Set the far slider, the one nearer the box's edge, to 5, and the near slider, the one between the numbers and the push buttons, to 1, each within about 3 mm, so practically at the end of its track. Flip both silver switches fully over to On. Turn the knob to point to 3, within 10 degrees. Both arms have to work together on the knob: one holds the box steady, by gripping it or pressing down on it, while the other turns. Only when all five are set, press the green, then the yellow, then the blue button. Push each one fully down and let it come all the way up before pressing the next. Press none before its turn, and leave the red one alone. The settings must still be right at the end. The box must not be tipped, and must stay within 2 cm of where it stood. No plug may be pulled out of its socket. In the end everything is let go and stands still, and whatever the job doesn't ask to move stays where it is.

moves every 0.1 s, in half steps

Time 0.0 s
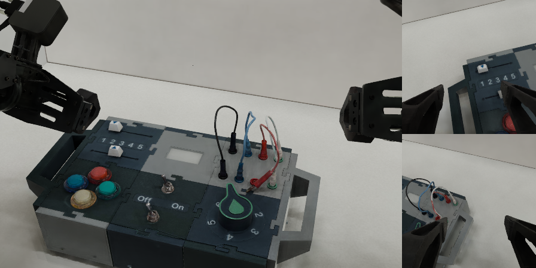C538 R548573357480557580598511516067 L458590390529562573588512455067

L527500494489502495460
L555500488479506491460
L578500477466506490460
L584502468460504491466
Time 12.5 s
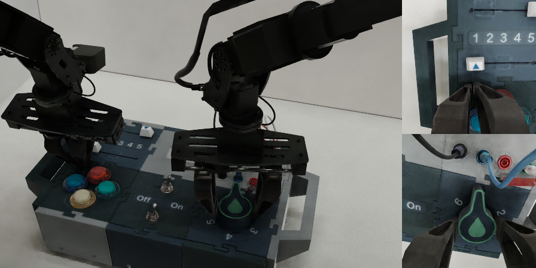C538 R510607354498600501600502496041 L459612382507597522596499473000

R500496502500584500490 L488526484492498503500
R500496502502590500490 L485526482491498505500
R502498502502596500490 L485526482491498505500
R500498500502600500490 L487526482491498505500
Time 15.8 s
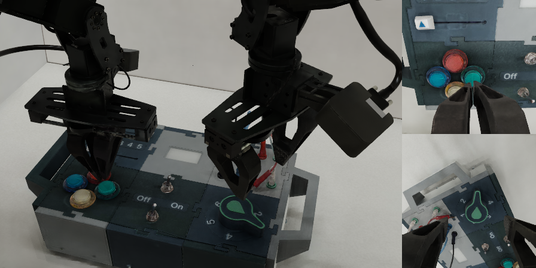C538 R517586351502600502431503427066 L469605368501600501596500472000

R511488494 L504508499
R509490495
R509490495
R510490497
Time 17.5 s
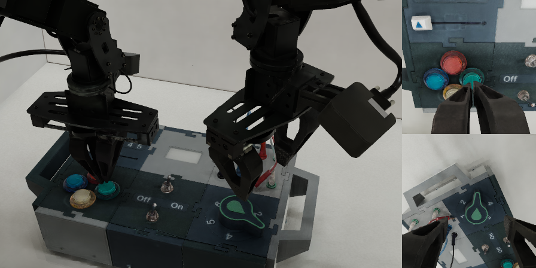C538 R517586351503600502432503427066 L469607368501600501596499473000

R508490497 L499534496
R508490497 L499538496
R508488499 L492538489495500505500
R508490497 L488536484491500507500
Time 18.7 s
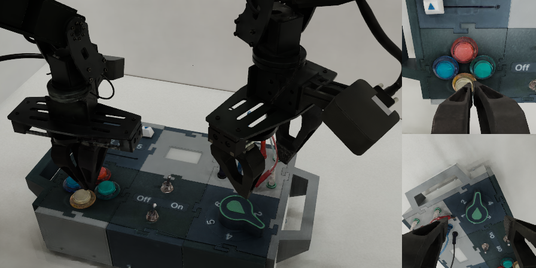C538 R517585350502600502431503427066 L464607365501600502596499472000

R504498499 L474530487498500500500
R504498497 L487540492498500502500
R504498499 L488542487495500505500
R504498499 L483542480491500507500
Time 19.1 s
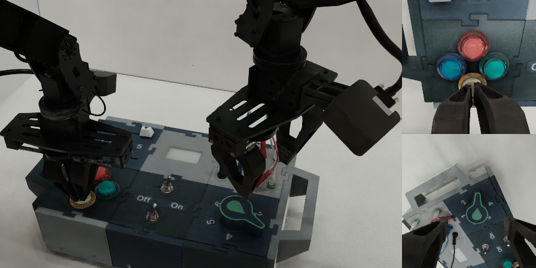C538 R518586350503600502431503427066 L462611363501600502596499473000

R504498499 L486528484491500505500
R504498497 L488524487493500505500
R504498499 L496486503500500500500
R504496499 L506450515506500497500
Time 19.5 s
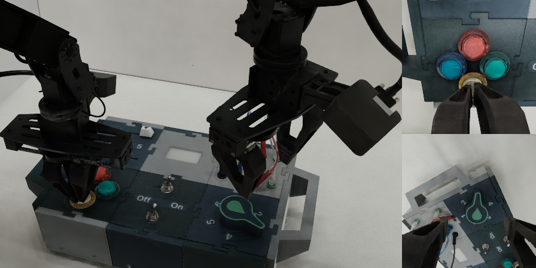C538 R518585350502600502431503427066 L461611363501600501596500473000

L494456533
L485470551504500497500
L477498552
L478516545
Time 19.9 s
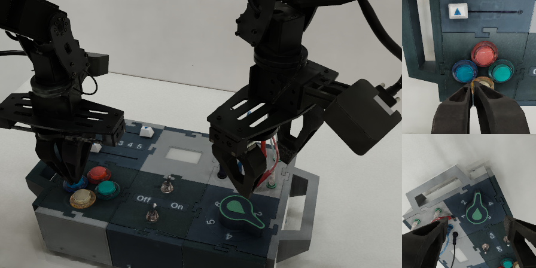C538 R518585350503600503431504427066 L459607368501600501596499473000

L485530526
L491536511498502500500
L493536495494502503500
L488536484491502505500
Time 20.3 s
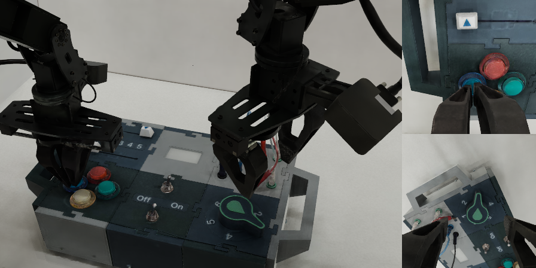C538 R518585350503600503431504427066 L458611370501600501596499473000

L488526486493500505500
L488522487495500505500
L496478503502500500500
L504432516508502497500
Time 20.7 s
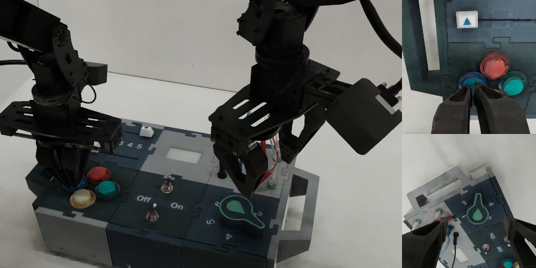C538 R518585350503600503431504427066 L458610370501600500596499473000

L493410509508502497540
L484400504508500497540
L464414487504500499540
L452426476500500500538
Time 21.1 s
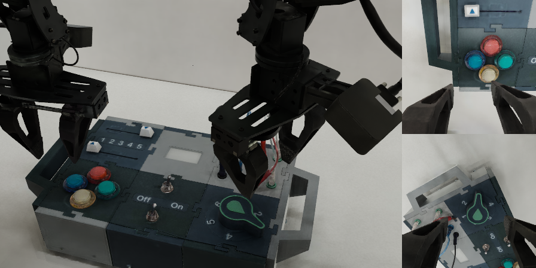C538 R518585350503600503431504427066 L454595368502600502596499473049

L455440478500500500524
L461454479500500502511
L478476487
L487490496
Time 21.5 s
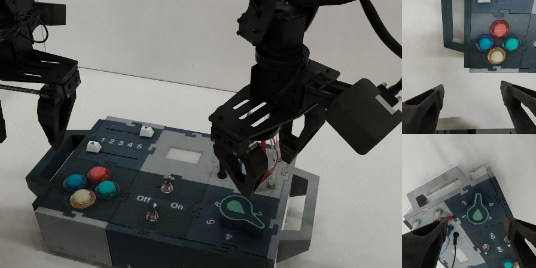C538 R518585350503600503431504427066 L449588365501600502596499473066

L494500499
L494500501
L494500503
L494500501
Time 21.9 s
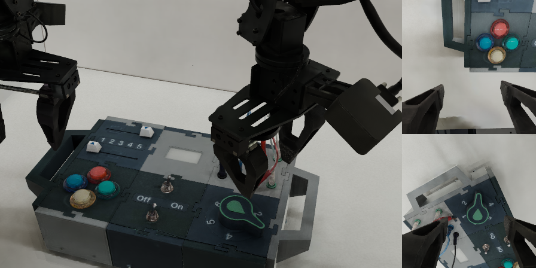C538 R518585350503600503431504427066 L449588365501600502596500473066

L494500501
L494500503
L494500503
L494500503
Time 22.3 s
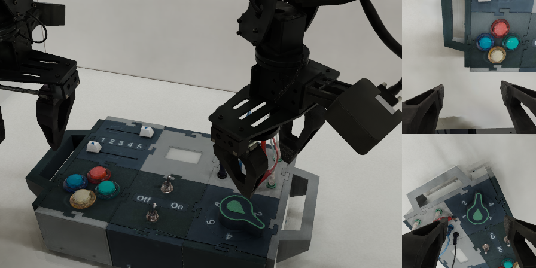C538 R518585350503600503431504427066 L449588365501600502596500473066

L496500503
L496500503
hold
L494500503
